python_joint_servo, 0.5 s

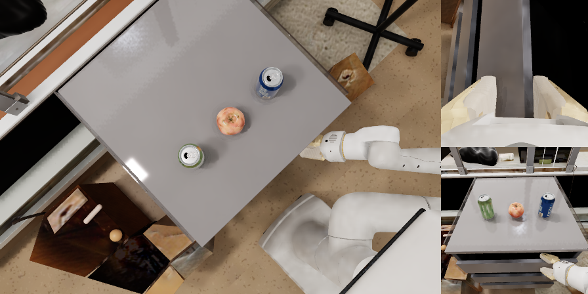R joints 43 -87 -12 157 -11 55 -63, 364 -164 -146, 58 52 -63, 74 -1 68, 55. Camera 479 93 1001, 6 -6 -100, -70 -72 0
arm.servo_j([0.750, -1.512, -0.204, 2.745, -0.189, 0.961, -1.092])
arm.gripper.move(0.055)

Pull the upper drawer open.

arm.servo_j([0.685, -1.479, -0.103, 2.753, -0.003, 1.035, -1.081])
arm.gripper.move(0.054)
